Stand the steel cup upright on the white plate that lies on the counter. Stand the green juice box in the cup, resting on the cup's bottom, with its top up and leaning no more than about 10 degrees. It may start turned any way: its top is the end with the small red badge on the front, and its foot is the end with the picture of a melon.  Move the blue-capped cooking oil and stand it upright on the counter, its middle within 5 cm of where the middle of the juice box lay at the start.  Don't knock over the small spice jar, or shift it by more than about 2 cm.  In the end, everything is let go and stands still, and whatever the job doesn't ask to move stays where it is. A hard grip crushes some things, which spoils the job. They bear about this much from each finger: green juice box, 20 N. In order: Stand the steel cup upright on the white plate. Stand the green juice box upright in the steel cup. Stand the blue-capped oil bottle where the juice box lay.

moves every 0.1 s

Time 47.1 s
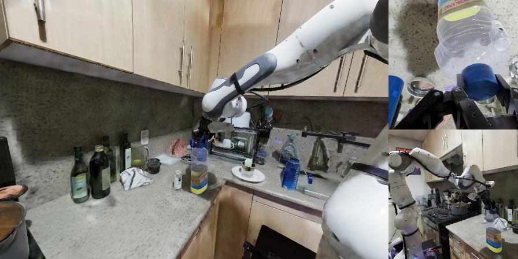C510 R511552422478591534417501444042e588462305

R498503502
R498503502
R499503501
R499503500
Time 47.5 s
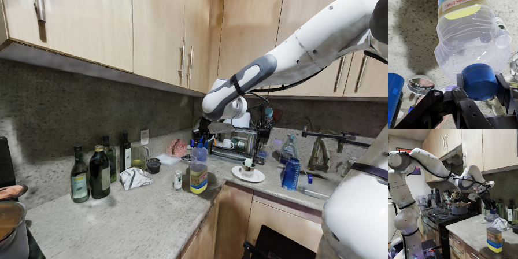C510 R510552423477591535417501444042e588462305

R499503499
R499503499
R499503498
R499503498
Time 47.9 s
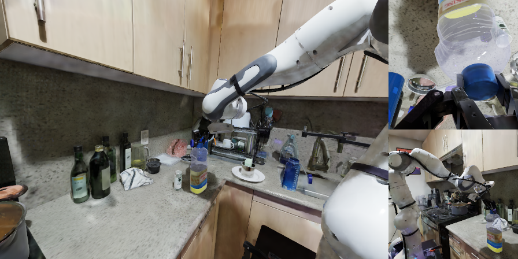C510 R510552423477590536417501444042e588462305

R499503498499500500532
R499503498499500500532
R500502498499500500532
R500500499499500500526
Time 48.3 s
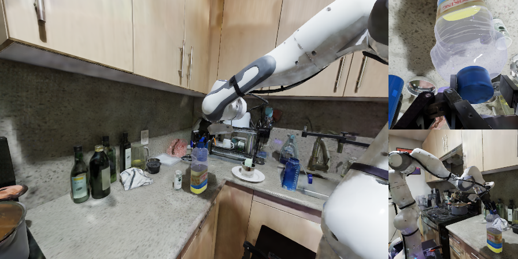C510 R510553423477591535417501444061e588462305

R501490498500500501517
R502482496501500501508
R505469493
R507458489
